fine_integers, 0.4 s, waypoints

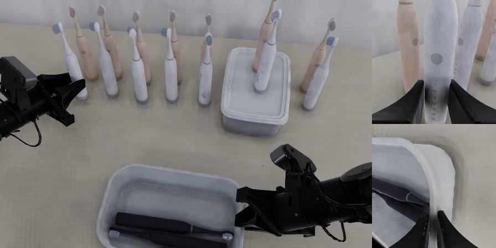R 243 -116 66, 5 64 -77, -6 -77 -64, 7. L 507 240 66, 77 -60 -22, -61 -79 0, 24. Camera -3 -40 727, 54 5 -84, 9 -100 0
24348,-11602,6613,-24450,945,-360,652,50654,24007,6619,20596,-7090,16560,2372

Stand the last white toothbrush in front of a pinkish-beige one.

24328,-11608,6607,-24453,948,-349,140,51363,23428,5222,20520,-7040,16622,976
